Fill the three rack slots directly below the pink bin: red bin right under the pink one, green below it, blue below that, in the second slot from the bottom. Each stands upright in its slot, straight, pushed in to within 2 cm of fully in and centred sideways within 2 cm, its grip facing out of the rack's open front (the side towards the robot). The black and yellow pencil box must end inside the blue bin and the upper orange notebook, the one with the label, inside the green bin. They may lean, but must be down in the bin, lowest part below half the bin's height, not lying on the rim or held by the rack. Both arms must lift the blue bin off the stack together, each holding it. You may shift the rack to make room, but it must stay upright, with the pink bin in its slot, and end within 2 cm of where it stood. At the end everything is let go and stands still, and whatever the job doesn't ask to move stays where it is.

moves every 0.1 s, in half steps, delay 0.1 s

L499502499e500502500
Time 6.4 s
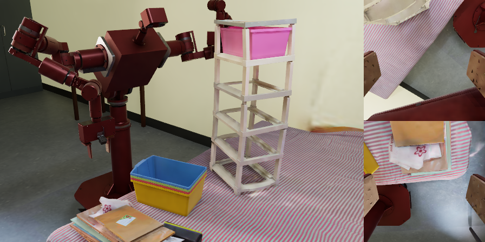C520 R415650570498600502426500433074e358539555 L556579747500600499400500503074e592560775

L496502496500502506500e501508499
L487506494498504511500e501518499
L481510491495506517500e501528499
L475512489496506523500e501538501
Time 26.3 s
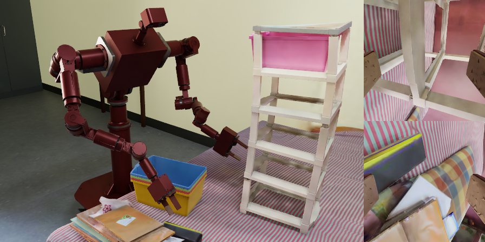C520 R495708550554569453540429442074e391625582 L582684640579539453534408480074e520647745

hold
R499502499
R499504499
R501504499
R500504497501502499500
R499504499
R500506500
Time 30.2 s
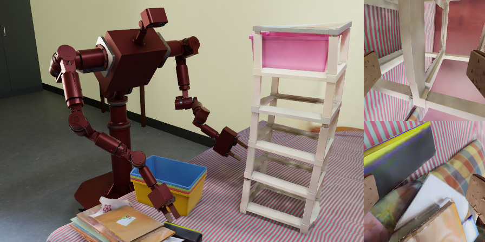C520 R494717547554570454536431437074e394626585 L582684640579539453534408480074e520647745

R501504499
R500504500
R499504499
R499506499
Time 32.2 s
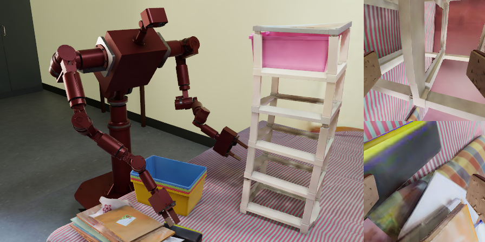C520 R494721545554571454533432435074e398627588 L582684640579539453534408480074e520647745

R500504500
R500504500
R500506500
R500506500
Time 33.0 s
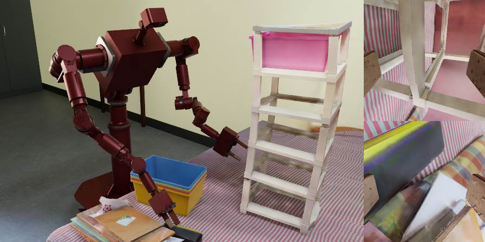C520 R494723545554571454534432435074e399627589 L582684640579539453534408480074e520647745

R500504500
R500504500
R500506500
R500506500
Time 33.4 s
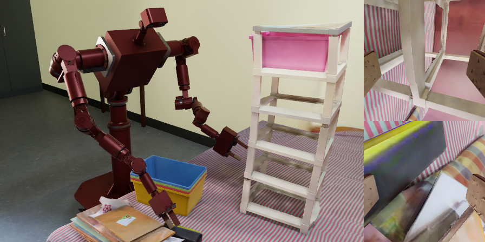C520 R494724545554571454534432435074e400627590 L582684640579539453534408480074e520647745

R499506501
R500500500
R500500500
hold
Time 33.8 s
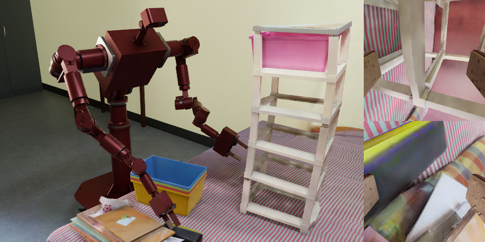C520 R495725545554570454533432435074e401627590 L582684640579539453534408480074e520647745

hold
R493502510
R487504521
R488506516
R487504515
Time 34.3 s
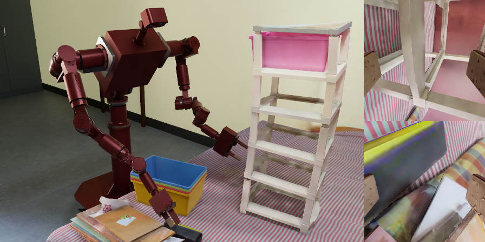C520 R494724548555570454533432435074e398628591 L582684640579539453534408480074e520647745

R484502521
R481504524
R484502524
R483502525
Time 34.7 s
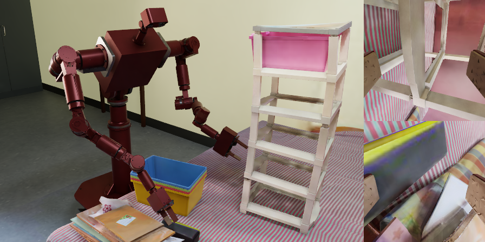C520 R492724552555570454533431435074e394631591 L582684640579539453534408480074e520647745

R483504525
R488502516
R487502518
R484504524
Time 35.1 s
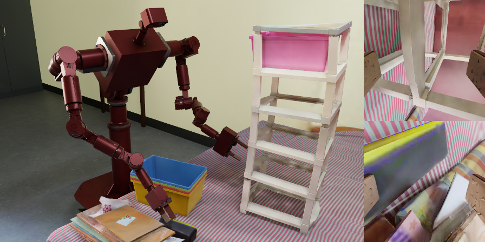C520 R489724557555570454533431435074e389633592 L582684640579539453534408480074e520647745

R483504525
R481502524
R481502524
R484504524
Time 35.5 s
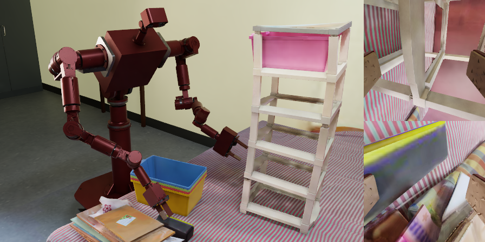C520 R486724561555570454533431435074e385635593 L582684640579539453534408480074e520647745

R490504518
R488502519
R484502524
R483504525
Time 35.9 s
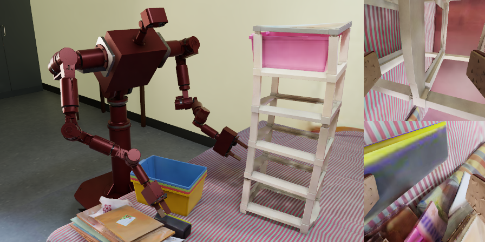C520 R483724566555570454533431435074e382637594 L582684640579539453534408480074e520647745

R484502524
R483502525
R484502524
R487504518
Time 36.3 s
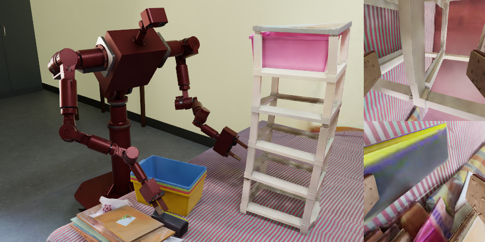C520 R481724571555570454533431435074e379638595 L582684640579539453534408480074e520647745

R492460509
R497416503
R499446499
R498488496
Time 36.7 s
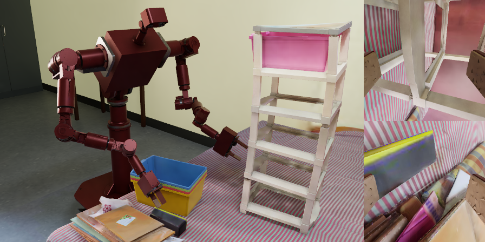C520 R479715573554570454533432435074e375636592 L582684640579539453534408480074e520647745

hold
hold
hold
R499504499510512498500
R498506496518524495500
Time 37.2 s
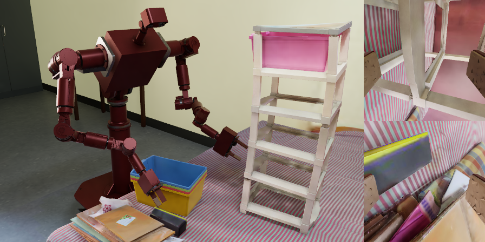C520 R479714572554571454532433433074e375636591 L582684640579539453534408480074e520647745

R498508496521526495500
R498508496524526494500
R500508497522528493500
R499510499521528495500
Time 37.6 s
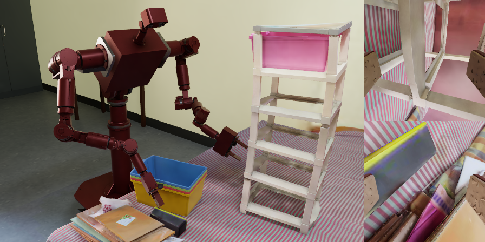C520 R478716571548576456515444419074e376637593 L582684640579539453534408480074e520647745

R500510500521526495500
R500510500522526493500
R500510500524528494500
R500510500524528494500
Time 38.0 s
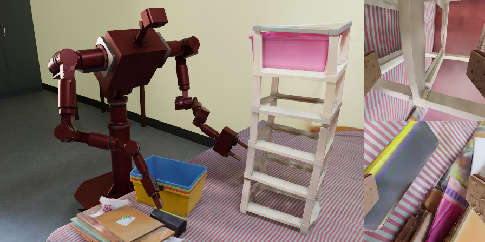C520 R478718571543581460495458410074e378638595 L582684640579539453534408480074e520647745

R503510503521526495500
R502512504521528495500
R503512505521528495500
R503512505521524495500
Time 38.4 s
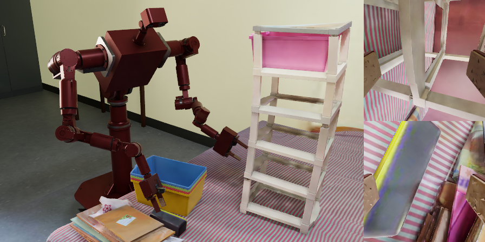C520 R478721572538586465471475407074e381639598 L582684640579539453534408480074e520647745

R503508505514514496500
R502506504511514497500
R502508504511516497500
R503508505513516498500
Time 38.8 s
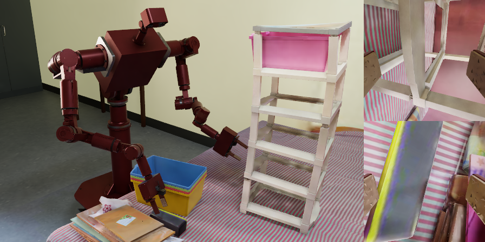C520 R479723573537588469461485409074e383639599 L582684640579539453534408480074e520647745

R502506504510512498500
R503504503508510497500
R502506504508510497500
R502506504508510497500
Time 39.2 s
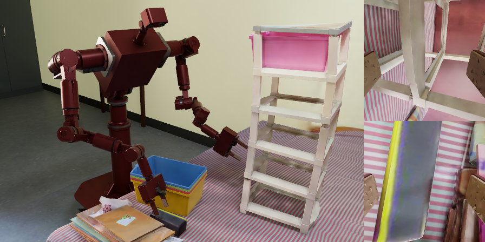C520 R479724574536589473453492412074e384640600 L582684640579539453534408480074e520647745

R503504503507510498500
R503504503507508498500
R503504503507506498500
R501502501504506498500
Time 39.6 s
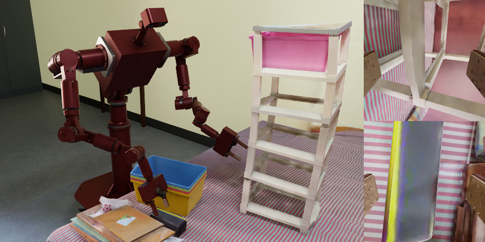C520 R479725575535590475447497415074e385640601 L582684640579539453534408480074e520647745

R501502501503506500500
R500504503504506498500
R501504501505506497500
R500504503507508498500
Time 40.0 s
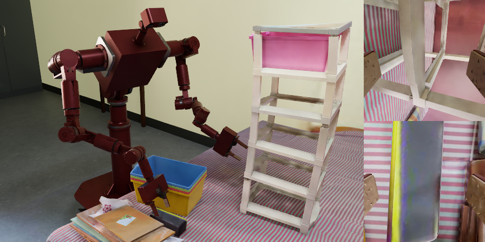C520 R480726575535591477444501417074e386640602 L582684640579539453534408480074e520647745

R502504504506508500500
R503504503506508500500
R501504501507508498500
R501502501505506497500
